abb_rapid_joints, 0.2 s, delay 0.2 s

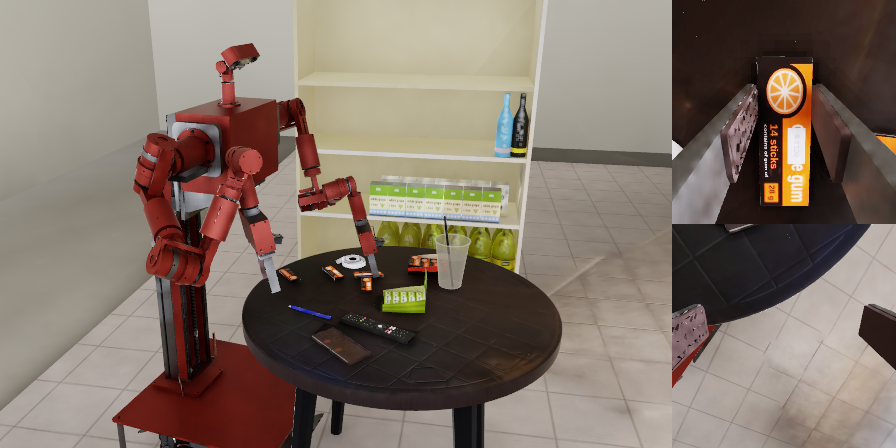R joints 156 -49 -105 -113 80 141 11, 316 -409 217, 21 5 -98, 61 -79 9, 94. L joints -110 -105 148 -90 6 112 -81, 408 155 17, 23 11 -97, 42 -91 0, 31. Camera 946 -1676 871, -32 88 -34, 94 34 0
T_ROB_R: MoveAbsJ [156.3,-48.8,-104.7,-112.9,79.6,141.4,11.0], vmax, fine, tool0;
T_ROB_R: g_MoveTo 94.0;
T_ROB_L: MoveAbsJ [-110.3,-105.4,147.8,-90.1,6.2,111.9,-81.1], vmax, fine, tool0;
T_ROB_L: g_MoveTo 31.1;

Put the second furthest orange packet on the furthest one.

T_ROB_L: MoveAbsJ [-110.7,-104.0,148.6,-92.6,4.4,112.1,-77.2], vmax, fine, tool0;
T_ROB_L: g_MoveTo 0.0;
